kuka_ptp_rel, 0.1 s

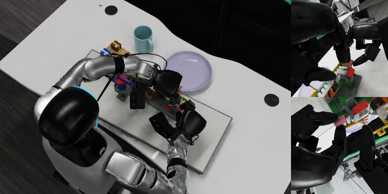R joints -20 -44 44 9 -3 9 -43, 353 -117 120, 48 60 -64, 82 -4 58, 10, tips -8 76 129, -6 95 127, -48 45 62. L joints -92 14 -111 50 -2 -31 17, 342 -65 170, 21 0 -98, 3 100 0, 26, tips 6 -72 131, 7 -101 130, -40 -46 63. Camera -286 -384 1383, 42 27 -86, 55 -84 0

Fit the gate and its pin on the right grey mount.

R: PTP_REL {A1 0.16, A2 0.31, A3 0.18, A4 0.53, A5 -0.53, A6 -0.73, A7 -1.00}
R: GRIP(0.0)
L: PTP_REL {A1 0.05, A2 -0.06, A3 0.05, A4 0.16, A5 -0.15, A6 -0.12, A7 -0.13}
L: GRIP(31.6)
